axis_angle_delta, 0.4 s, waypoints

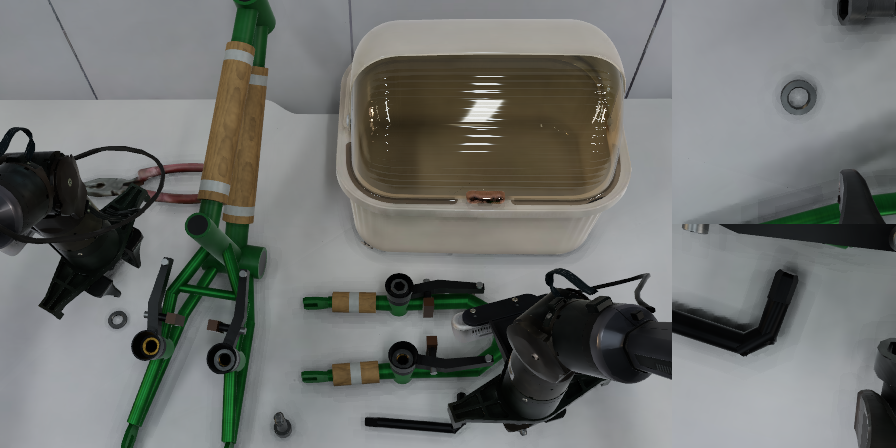R 250 -156 49, 0 0 -100, 28 -96 0, 12. L 401 299 98, 12 -2 -99, 87 -48 11, 34. Camera -13 -8 852, 54 6 -84, 3 -100 -5

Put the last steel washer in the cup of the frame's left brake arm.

right position: 0.0 0.0 0.0; gripper: 0.0
left position: -1.3 1.0 -3.8; rotation: 0.10 0.97 0.22 6.9; gripper: 3.5
